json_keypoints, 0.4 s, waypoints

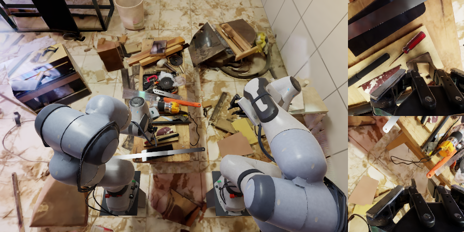R 339 -295 251, 17 44 -88, 65 62 44, 30. L 298 174 48, -3 -3 -100, 29 96 -3, 27. Camera -164 11 1118, 48 0 -88, 0 -100 0
{"right": {"points": [318.3, -347.7, 357.1, 322.4, -310.4, 240.4, 354.9, -279.3, 262.2]}, "left": {"points": [301.7, 177.1, 167.7, 305.0, 196.4, 47.0, 291.4, 151.3, 48.6]}}

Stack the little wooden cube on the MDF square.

{"right": {"points": [318.3, -347.6, 357.2, 322.3, -310.4, 240.5, 355.0, -279.2, 262.3]}, "left": {"points": [299.7, 178.2, 169.2, 305.1, 203.3, 48.3, 287.9, 146.5, 50.3]}}
